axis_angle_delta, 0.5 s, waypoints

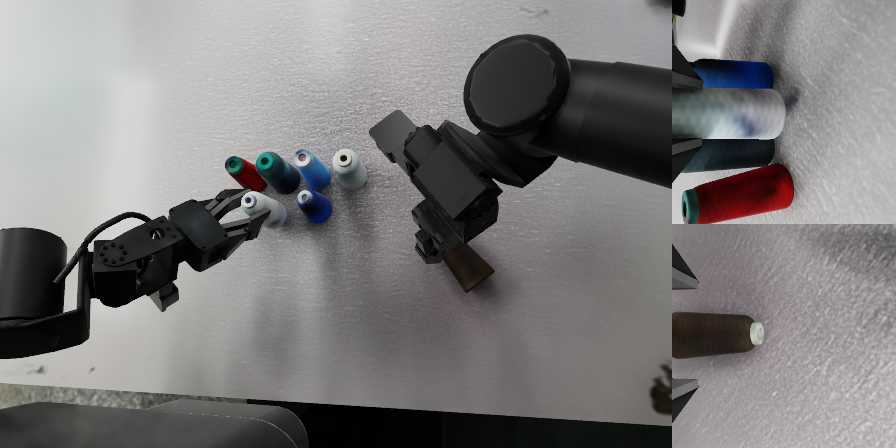R 223 -262 101, -19 -13 -97, 59 -81 -1, 66. L 270 34 113, 52 -52 -68, 70 71 -1, 37. Camera 150 -199 698, 16 17 -97, 1 -98 -17

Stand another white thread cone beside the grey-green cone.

right position: -0.1 0.0 -0.3; rotation: -0.24 0.88 0.42 0.1; gripper: 6.8
left position: 0.4 -0.5 -0.5; rotation: -0.16 -0.71 -0.68 0.6; gripper: 0.0
